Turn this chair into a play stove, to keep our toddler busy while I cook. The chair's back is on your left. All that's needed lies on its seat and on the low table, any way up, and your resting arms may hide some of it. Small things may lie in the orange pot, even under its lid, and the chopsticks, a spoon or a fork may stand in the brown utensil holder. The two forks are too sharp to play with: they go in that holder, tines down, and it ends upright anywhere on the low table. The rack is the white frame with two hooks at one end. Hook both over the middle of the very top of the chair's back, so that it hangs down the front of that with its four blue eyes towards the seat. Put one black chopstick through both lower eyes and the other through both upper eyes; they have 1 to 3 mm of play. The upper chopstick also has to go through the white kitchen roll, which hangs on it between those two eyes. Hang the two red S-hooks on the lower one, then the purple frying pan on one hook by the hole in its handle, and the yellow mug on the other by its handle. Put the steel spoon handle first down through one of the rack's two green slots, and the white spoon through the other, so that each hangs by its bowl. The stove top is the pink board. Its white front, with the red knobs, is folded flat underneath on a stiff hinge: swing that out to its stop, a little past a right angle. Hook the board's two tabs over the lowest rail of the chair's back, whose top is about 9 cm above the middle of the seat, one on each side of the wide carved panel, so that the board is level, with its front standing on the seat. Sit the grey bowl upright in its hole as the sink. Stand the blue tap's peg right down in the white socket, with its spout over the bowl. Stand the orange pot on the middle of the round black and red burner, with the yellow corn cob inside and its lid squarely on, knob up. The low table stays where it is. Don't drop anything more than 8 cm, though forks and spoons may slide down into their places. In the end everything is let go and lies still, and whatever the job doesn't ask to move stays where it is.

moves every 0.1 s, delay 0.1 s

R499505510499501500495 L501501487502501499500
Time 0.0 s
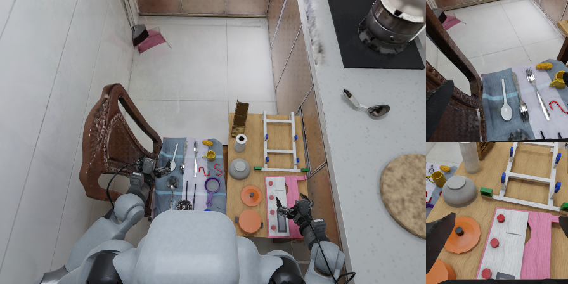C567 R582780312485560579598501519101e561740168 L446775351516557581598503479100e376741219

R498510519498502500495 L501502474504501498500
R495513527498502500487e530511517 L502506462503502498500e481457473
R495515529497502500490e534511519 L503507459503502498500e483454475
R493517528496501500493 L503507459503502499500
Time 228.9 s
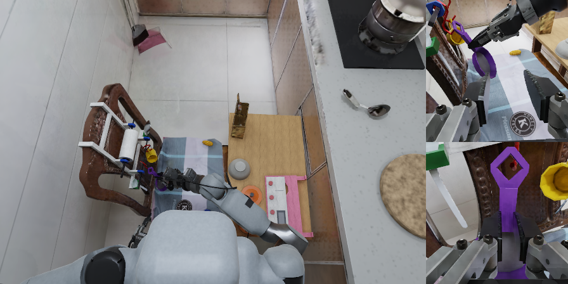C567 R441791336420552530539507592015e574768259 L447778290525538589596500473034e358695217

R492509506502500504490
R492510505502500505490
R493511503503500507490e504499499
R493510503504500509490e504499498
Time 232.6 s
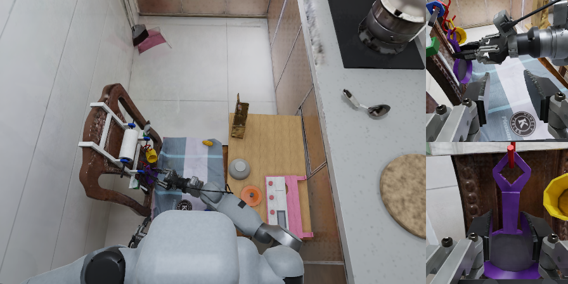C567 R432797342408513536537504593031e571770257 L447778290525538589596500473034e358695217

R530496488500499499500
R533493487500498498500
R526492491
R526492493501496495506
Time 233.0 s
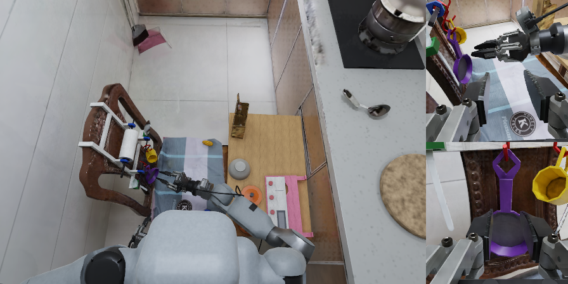C567 R444797338408515535536504593031e581767254 L447778290525538589596500473034e358695217

R529492492502493492506
R535490497503493490505
R533488497502492490505
R533488495502492490500e524482503
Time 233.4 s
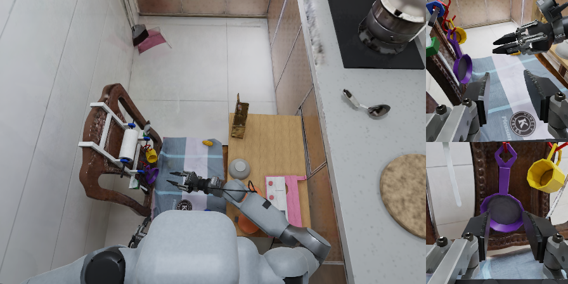C567 R456795335407526527527499596037e593760254 L447778290525538589596500473034e358695217

R532489498503493491500e521484501
R532492497503493491500
R535496496502492489500
R533496498502493489500
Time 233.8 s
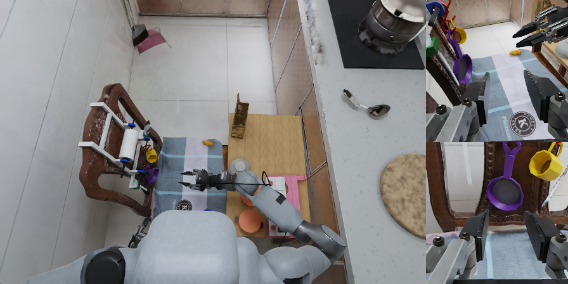C567 R470793333409538517516494599039e602752256 L447778290525538589596500473034e358695217

R532497497503492490500
R534500495503491490500
R533502497502493490500e513485502
R532504496502493490500e510487501
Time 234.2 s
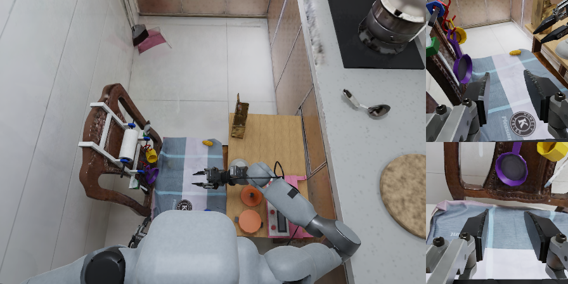C567 R484793332415551509504489599039e610744259 L447778290525538589596500473034e358695217

R533504496502492489500
R534505498502493489500
R533506498502493490500
R535509494501492489500
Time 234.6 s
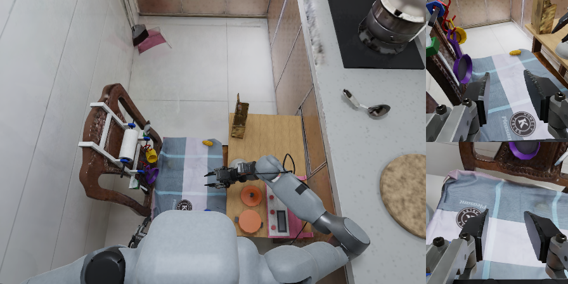C567 R497796330422563501491487599039e614738260 L447778290525538589596500473034e358695217

R534508496501493489500
R534507497502493490500
R535508496502492489500e505492500
R534509496501493489500e504493500
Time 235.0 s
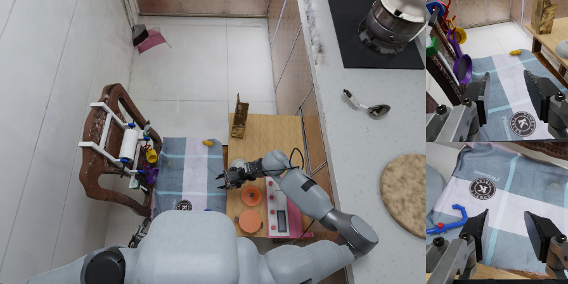C567 R511799328433574495478487597039e617732261 L447778290525538589596500473034e358695217

R532506498502493490500
R536508497502493489500
R534508496501493490500
R534508496501493490500
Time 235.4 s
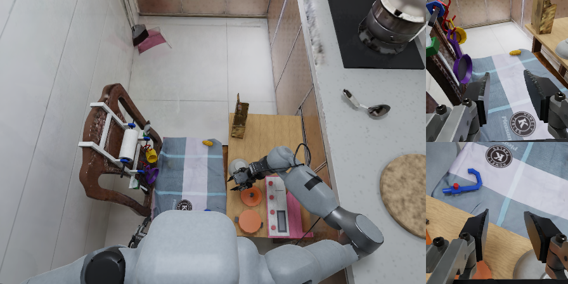C567 R524802326446583490467489594039e619729262 L447778290525538589596500473034e358695217

R536508496502492489500
R534508496501493490500
R533508495501493490500
R536508495501492489500e507482503
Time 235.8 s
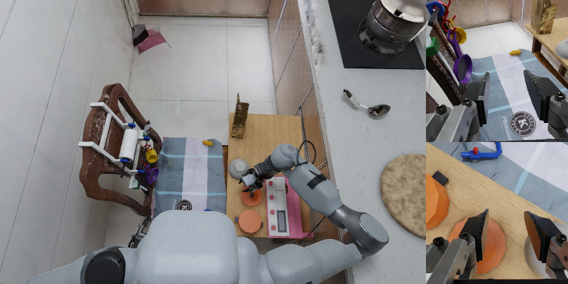C567 R538806325459591487456493589039e621725262 L447778290525538589596500473034e358695217

R535507495501493489500e507481504
R535507496502493489500
R535508494502492489500
R532507494501492490500
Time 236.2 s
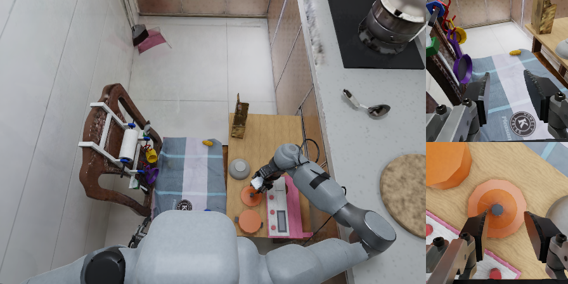C567 R552809323475596486446498584039e623719263 L447778290525538589596500473034e358695217

R530507495501493490500
R528506496501494491500e504486502
R524505495500494493500e504485503
R520504497501495494500
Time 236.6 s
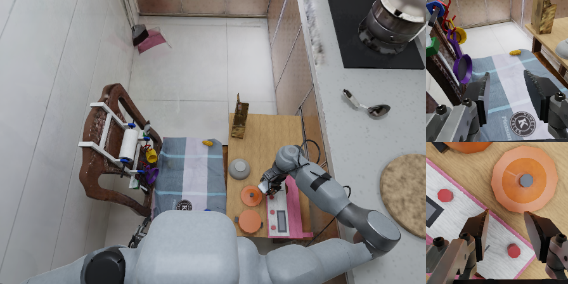C567 R564812321489598486438504579039e625716262 L447778290525538589596500473034e358695217

R514503498501497495500
R511502498500497496500
R509502498500497497500
R508502498500498497500e502489503
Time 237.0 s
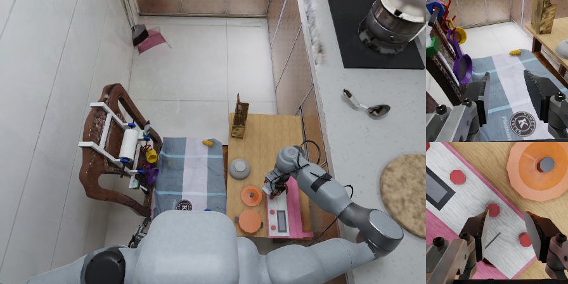C567 R570813321496599487435508576039e625713262 L447778290525538589596500473034e358695217

R508502498e502487504
R507501499501498498500
R507501499501498498500
R505501499500498498500
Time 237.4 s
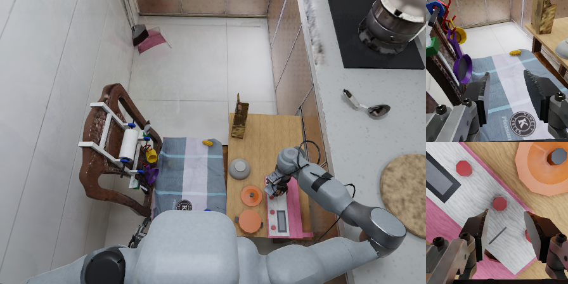C567 R573814320499599487434509574039e626710263 L447778290525538589596500473034e358695217

R505501499
R504500499e501493503
R502500500e501494503
hold
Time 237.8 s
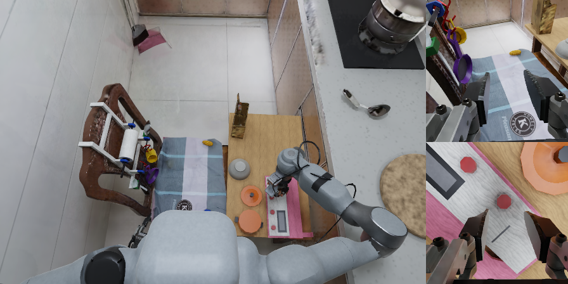C567 R575814320501599487433510573039e626709263 L447778290525538589596500473034e358695217

hold
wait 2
R500512499
R500521498
R500518495
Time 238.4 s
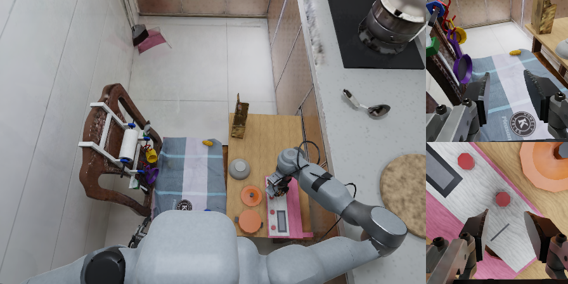C567 R575816321501599488433510573039e626709264 L447778290525538589596500473034e358695217

R501515496
R500515498
R500516497
R500513497e499499505
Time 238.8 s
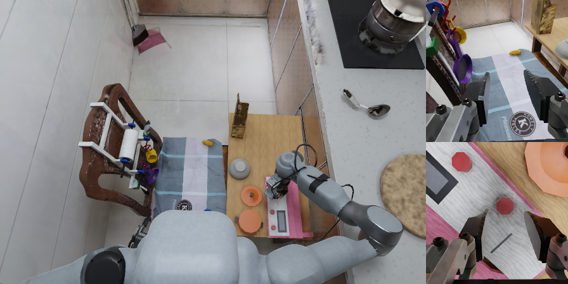C567 R575823320501599487433510574039e625711265 L447778290525538589596500473034e358695217

R500508498e499496505
R500506499
R499505501
R499507499
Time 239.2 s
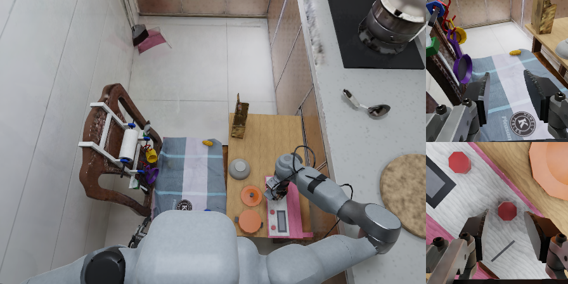C567 R575826319501599487433510573039e625711266 L447778290525538589596500473034e358695217

R499507499
R499507498
R500506499
R500504499500500499461
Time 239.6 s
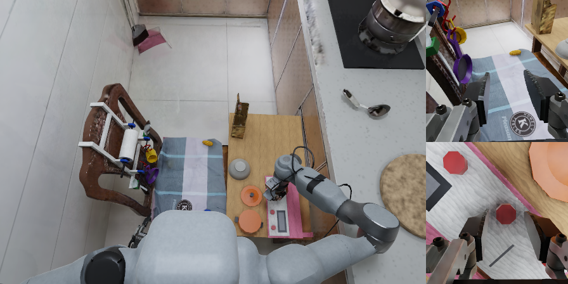C567 R575828319501599487433510574039e625711266 L447778290525538589596500473034e358695217

R499502499500500499461
R498501499500500500472
R499500499500499500481
R499500499500499500481
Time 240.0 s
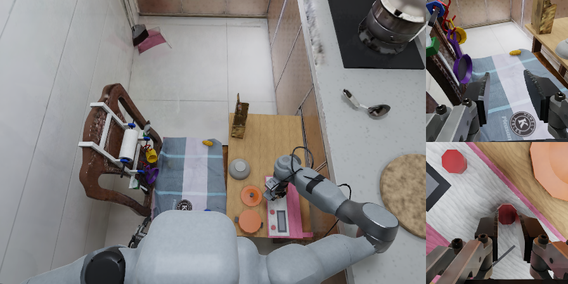C567 R575829319502599488433510574020e625712267 L447778290525538589596500473034e358695217

R499501499500500500481
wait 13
R499494499
R499488499
R499482500
R500479503
R499479503
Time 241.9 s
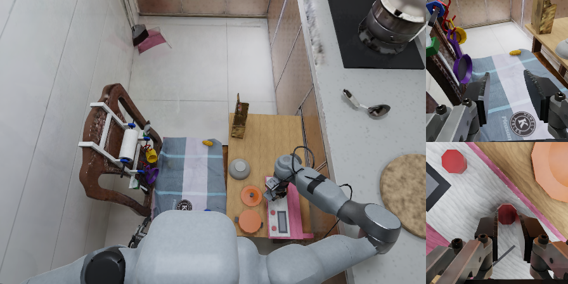C567 R575825318502599487433511574020e625710266 L447778290525538589596500473034e358695217

R499481502
R499488502
R500494502
R500497502
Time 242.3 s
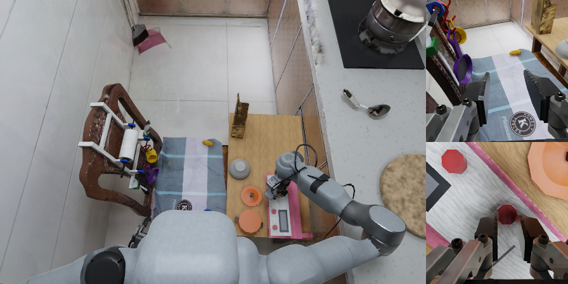C567 R575820318502599487433511574020e626708264 L447778290525538589596500473034e358695217

R500497502
R500498501
hold
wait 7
R500490501
